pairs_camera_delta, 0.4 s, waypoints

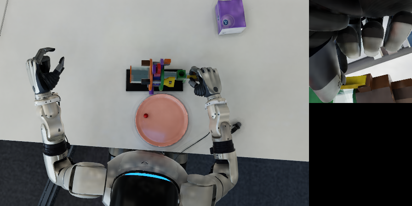R 120 -90 805, -58 -22 79, -4 97 25, 8, tips -9 -87 121, -11 -107 121, -1 -82 78, 13 -84 74, 29 -88 66. L -264 -132 655, 71 -71 6, -60 -64 -49, 25, tips 21 71 133, 19 108 131, 20 80 83, 32 82 74, 44 86 63. Camera 899, 0 -12 -99

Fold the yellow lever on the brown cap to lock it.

R: position x=-5 y=+1 z=+13 rotation rx=-0.6 ry=+0.3 rz=-0.2 grip=-2 thumb thumb_x=+0 thumb_y=+0 thumb_z=+0 index index_x=+0 index_y=+0 index_z=+0 ring ring_x=+0 ring_y=+0 ring_z=+0 | L: position x=+0 y=+0 z=+0 grip=+2 thumb thumb_x=+0 thumb_y=+2 thumb_z=-1 index index_x=+0 index_y=-1 index_z=+0 middle middle_x=+0 middle_y=+0 middle_z=+0
